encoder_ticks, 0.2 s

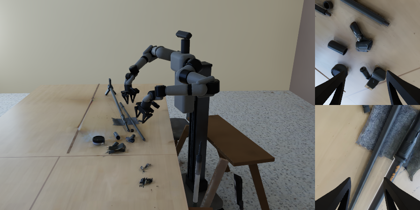R joints -17 87 -32 -142 -13 17 -68, 331 -205 120, -4 16 -99, 93 37 2, 44. L joints 26 89 37 -136 -18 -38 -58, 379 234 163, 26 -25 -93, -37 86 -34, 57. Camera 822 1764 833, -32 -88 -34, -94 34 0
1860,3033,1681,437,1905,2246,1280,44,2347,3059,2465,503,1847,1620,1384,57

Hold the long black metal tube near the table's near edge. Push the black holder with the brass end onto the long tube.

1831,2999,1631,462,1968,2393,1346,33,2417,3470,2532,504,2079,1908,1513,52
